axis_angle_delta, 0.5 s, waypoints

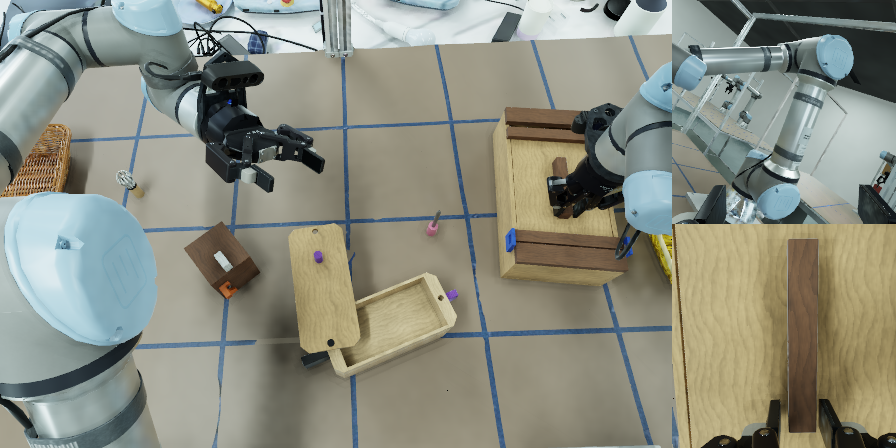R 508 -397 106, -1 0 -100, -13 -99 0, 30. L 461 57 340, -68 -72 16, -57 65 50, 88. Camera 174 -3 817, 41 3 -91, -3 -100 -4

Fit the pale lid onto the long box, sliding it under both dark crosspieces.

right position: -2.8 0.3 0.3; rotation: 0.93 0.21 0.29 0.1; gripper: 3.0
left position: 0.1 0.1 0.0; rotation: -0.27 -0.24 -0.93 0.2
